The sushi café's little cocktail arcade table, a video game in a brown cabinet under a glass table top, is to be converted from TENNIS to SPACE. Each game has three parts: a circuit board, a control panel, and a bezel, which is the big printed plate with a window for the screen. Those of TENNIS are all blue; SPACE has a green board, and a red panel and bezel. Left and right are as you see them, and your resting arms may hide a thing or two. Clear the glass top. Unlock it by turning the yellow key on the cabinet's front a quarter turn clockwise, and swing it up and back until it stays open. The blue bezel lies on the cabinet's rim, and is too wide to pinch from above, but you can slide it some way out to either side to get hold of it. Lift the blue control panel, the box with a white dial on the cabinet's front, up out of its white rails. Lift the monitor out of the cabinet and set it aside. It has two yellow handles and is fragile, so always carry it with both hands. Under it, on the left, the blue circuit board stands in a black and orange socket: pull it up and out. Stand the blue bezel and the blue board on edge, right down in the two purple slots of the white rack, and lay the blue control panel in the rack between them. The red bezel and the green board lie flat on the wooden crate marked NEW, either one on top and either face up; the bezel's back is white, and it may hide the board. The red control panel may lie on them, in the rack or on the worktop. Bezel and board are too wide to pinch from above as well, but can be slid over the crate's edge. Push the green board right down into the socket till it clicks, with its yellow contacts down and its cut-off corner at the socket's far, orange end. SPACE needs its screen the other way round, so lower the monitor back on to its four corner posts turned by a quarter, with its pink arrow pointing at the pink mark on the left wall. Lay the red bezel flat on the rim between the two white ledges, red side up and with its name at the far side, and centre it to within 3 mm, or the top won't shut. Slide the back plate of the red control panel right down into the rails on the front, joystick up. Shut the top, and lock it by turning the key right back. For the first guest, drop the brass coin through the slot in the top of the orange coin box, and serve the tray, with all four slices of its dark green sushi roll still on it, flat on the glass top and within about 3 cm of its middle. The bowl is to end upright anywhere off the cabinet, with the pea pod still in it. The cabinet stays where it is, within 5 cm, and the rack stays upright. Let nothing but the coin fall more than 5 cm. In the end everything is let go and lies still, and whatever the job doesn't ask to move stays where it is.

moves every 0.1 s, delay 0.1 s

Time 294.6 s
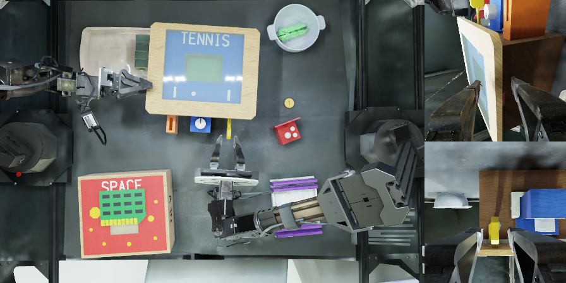C589 R511701261506534594600501493028 L466692288594534494466594502036

R503503505 L503499502
R503502505 L501499503
R502502505 L501499503
R501501504 L501499502
R501502503500501499479 L501499502
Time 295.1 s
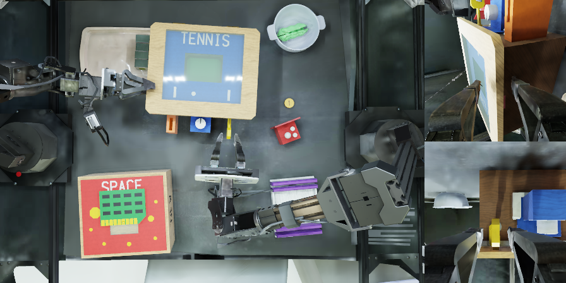C589 R512701262506533594600501493028 L467692288594533494467594502036

R501501501500500499479
R501501500500500499490
hold
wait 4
R501501500501500515500
R500501500502500530500
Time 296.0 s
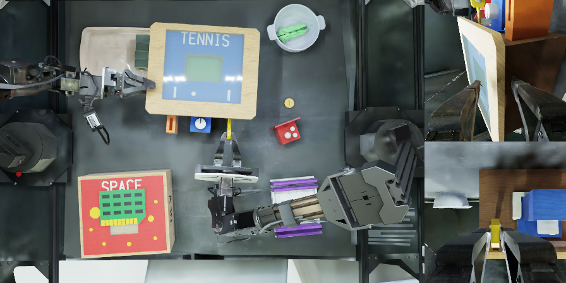C589 R512701263505533594600506493009 L467692289594533494467594502036

R499500500502500539500
R500500501502500540500
R499500500502500540500
R500500501503500541500
R499500500503499541500
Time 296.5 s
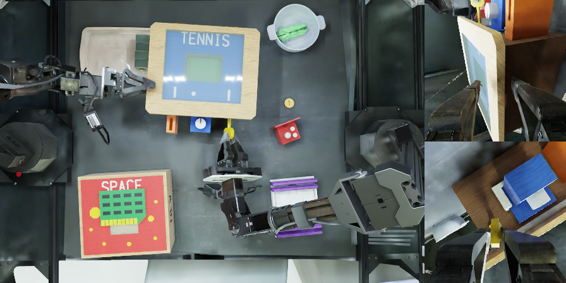C589 R512701263488527596580560494009 L467692289594533494467594502036

R499499500503499541500
R499500500503500540500
R500499500504500540500
R500500500504500541500
R499499501505500541500
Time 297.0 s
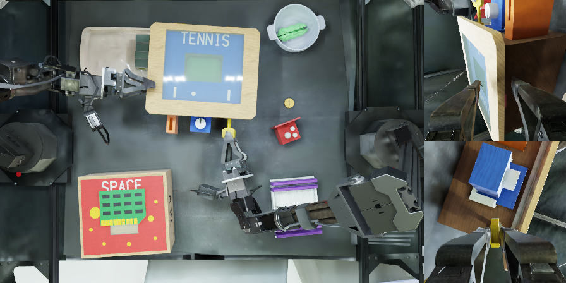C589 R512702262475511596527596496010 L467692289594533494467594502036

R499500500504500526500
R500500500503500511500
R499500500502500504500
hold
hold
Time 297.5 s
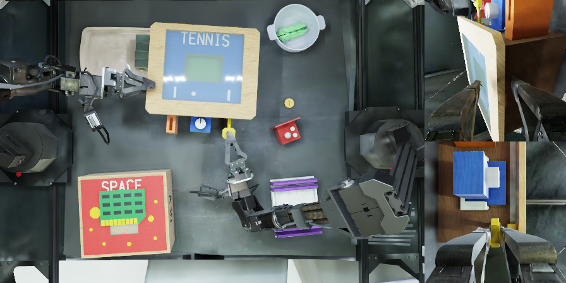C589 R512702263474500596500600499009 L467692289594533494467594502036

hold
hold
hold
hold
hold
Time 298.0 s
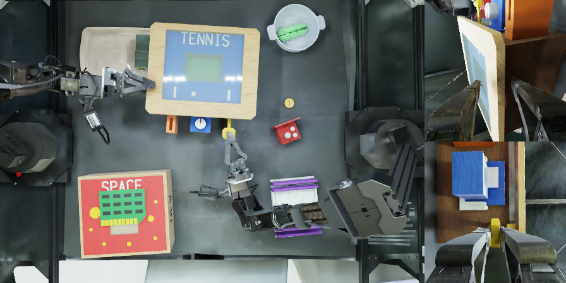C589 R512702263474499596498600501009 L467692289594533494467594502036

hold
R500499500499500500520 L500500499500500500487
R500500500499500500520 L500500500500500500487
R499500500499499499512 L500501499500500500493
hold
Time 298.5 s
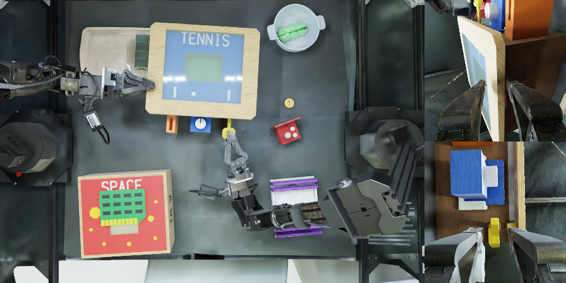C589 R512702263474499597497600501028 L467692289594533494467594502024

hold
hold
R505498485498500501500 L500486500489500497500
R512498472496500502500 L501473501479500493500
R518496465487501507506 L501462509475498490500
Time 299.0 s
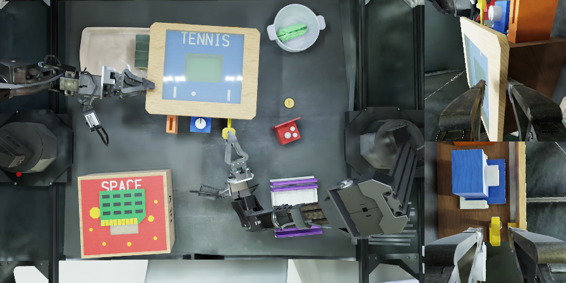C589 R513702262475501597498600499028 L467691288594532491468594493024

R521494465480503511506 L502455512475497489500
R525494477473507515509 L503452517475496488500
R529496487468510517506 L503452520475495488500
R531499495467513517510 L504453525475493487500
R531500498467515517507 L504454529475492488500
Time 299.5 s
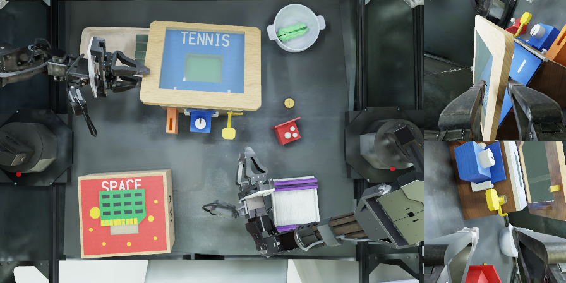C589 R524699251482535592472588461042 L467675293598513486481583447024

R531502500468517516510 L504456534475491489500
R531503502469519516507 L503459536474490490500
R530504504470521516510 L503463540474488491500
R530503504470523516507 L503466542474487492500
R530504503471524515510 L502470545474486493500
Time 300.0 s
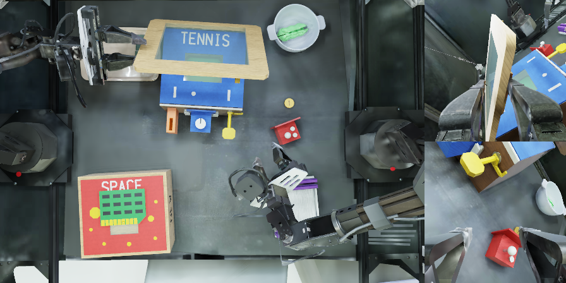C589 R537698251490571570437550441057 L468662304600499496497552415024

R529504503472525514507 L503473546475486494500
R528506505473525512505 L503480548475485496500
R527507506472526511500 L504484547475486497500
R523513514472522508500 L504489546474486499500
R519517521473517506500 L504494545474486501500
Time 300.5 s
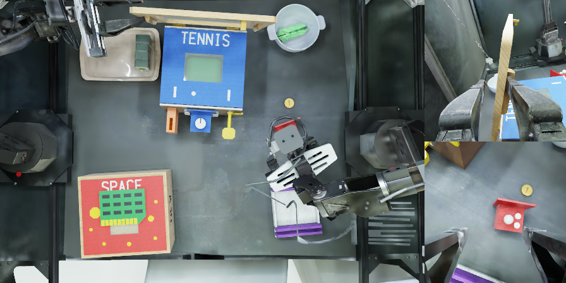C589 R548698254494593536410510458064 L469655323599497517517511402024

R511515516483510503500 L504498544475487502500
R505510506492505501500 L504502543475487503500
R502507497497500499500 L504501528486492503500
R501507497 L504500513496497503500
R501507498500498497500 L504498503
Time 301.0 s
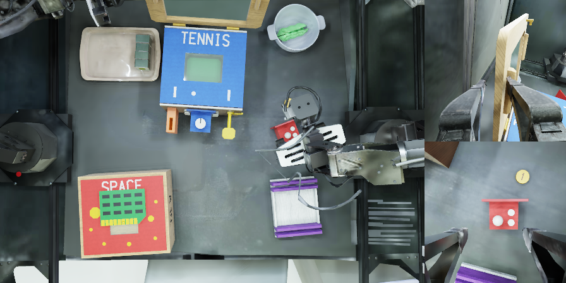C589 R551700258492597522406500466064 L469656337595508532533480408023

R501506499500499497500 L503497500
R501505499 L504495499
R499503499 L504495499
R500502500 L503495498
L503495498
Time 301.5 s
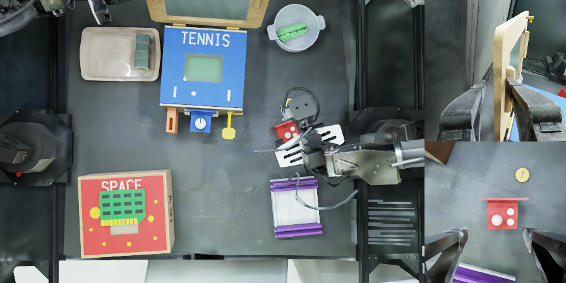C589 R551702258494597522406502465064 L469656338594509532533481408023

L503495497
L503495498
R505509508496500500500 L503495498501500499512
R510518516492500499500 L503495498501500499512
R508515516493502500500 L491495491501501499508
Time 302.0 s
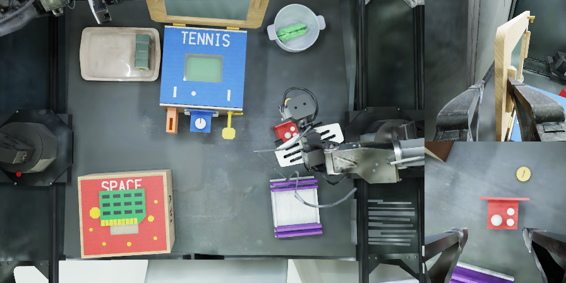C589 R552705260495598518407502463064 L469656339594509533534481408033

R505507509496503500500 L480494484500501500500
R503503500 L476500476497498503500
R502501499 L476508476494494506500
L490515470492493509500
R502501500 L504521463490493511500
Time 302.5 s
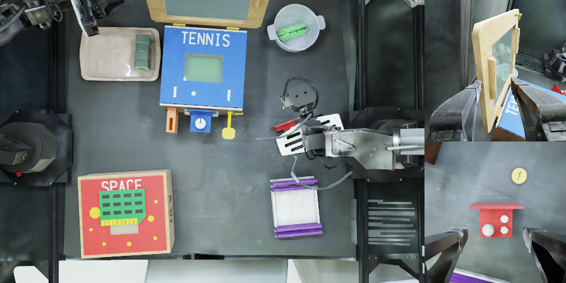C589 R553706262495599515406500465064 L463656329593515535537478410035

L518524457489494512500
L524525458489495511500
L526525460490495511505
L526526461490495511505
L525525461491494511500
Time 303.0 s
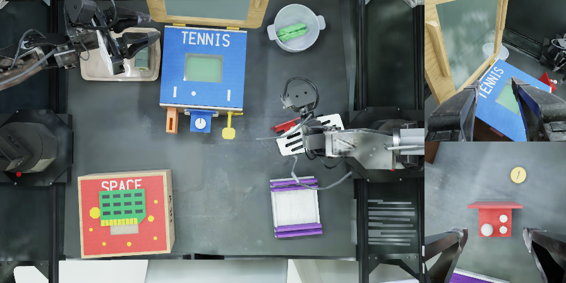C589 R553706262495599514406501465064 L475664310587535535546471416039

L524523462492493511500
L524521462493493511500
L523520462494492511500
L519519461496491511500
L517518460497491511500
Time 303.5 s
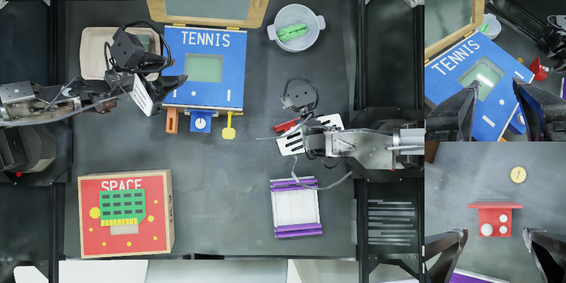C589 R553706262495599514406501465064 L487673290576552538558469425039

L514519460500491511500
L512520460502490512500
L508524463505488512500
L505525465507487512500
L500535474512485513500
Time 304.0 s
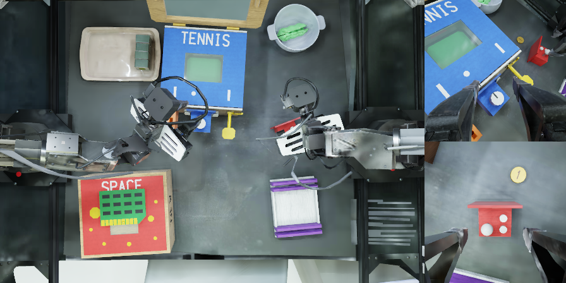C589 R553706262495599514406501465064 L492683270560563549573481434039

L497543482516483515500
L496529493512488510500
L497511502507494505500
L499499508503497501500
L498498508502498500500
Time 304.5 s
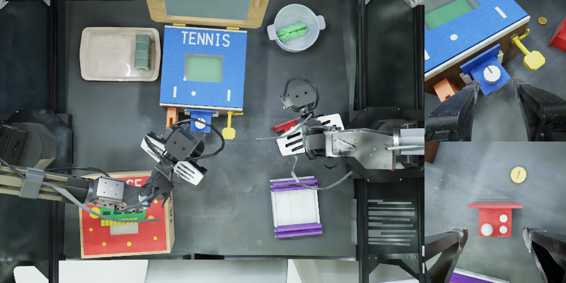C589 R553706262495599514406500465064 L492694263544564563582499443039

L498498508
L498498509
L498498508
L498499506
L498500504
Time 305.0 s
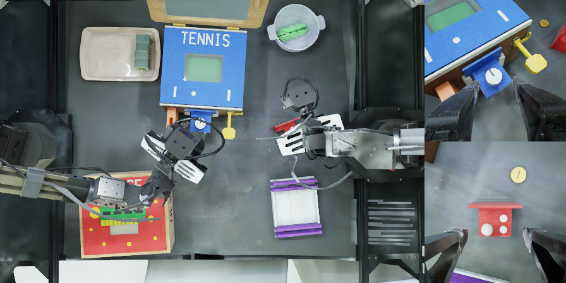C589 R553706262495599514406500465064 L492694265544563564583499444039

L499500502
hold
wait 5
R499510500 L503507504
R498521499 L506514507501499500500
R498528499 L508519509
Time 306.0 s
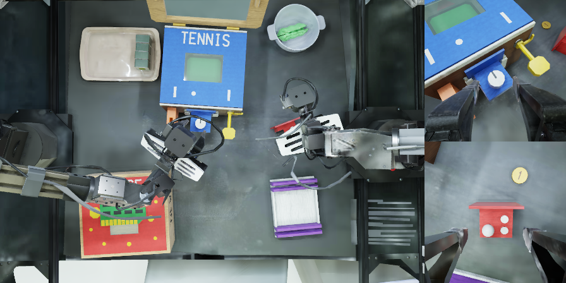C589 R553709262494599515406500465064 L492695266544562565584499445039

R500528499 L508520509
R501524499 L507516507
R503521499 L506513506
R503513499 L504508503
R503507499 L502505500
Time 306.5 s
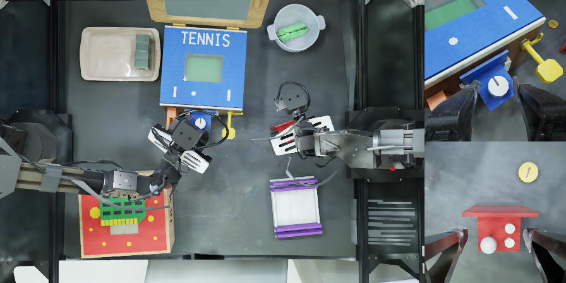C589 R552718262494599515406500465064 L494701270543562566584500445039

R503504500 L502503499
R503503500 L502503499
R503503499 L501502499
R502502499 L501502499
L501502499
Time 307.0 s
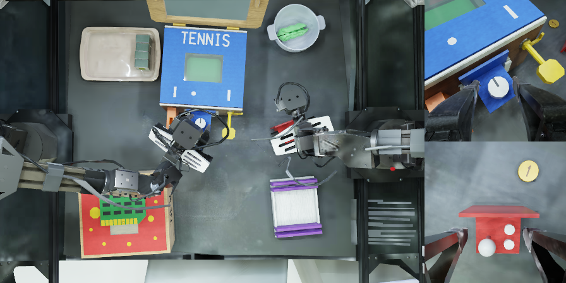C589 R552719262495599515406500465064 L495702270543562566584500445039

hold
R501501500500500500475 L501500499500500500473
R500500500500500500475 L501499500500500500473
R499499500500500501486 L501499499500500500485
R499500500500500500487 L501499499500500500487
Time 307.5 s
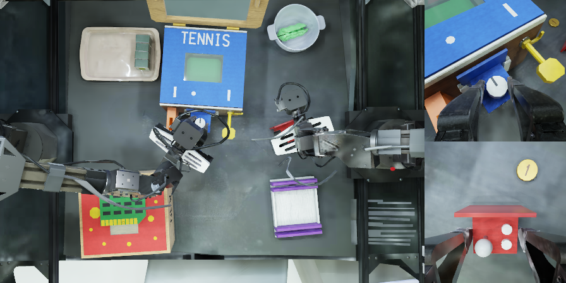C589 R553719262495599515406501465052 L495702269543562566584500445026

R500500500500500500487 L500500500500500500487
R500500500500500500487 L501499500500500500487
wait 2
R499486500 L500489500
R500473500 L500478500
R492461499500501501490 L499468498
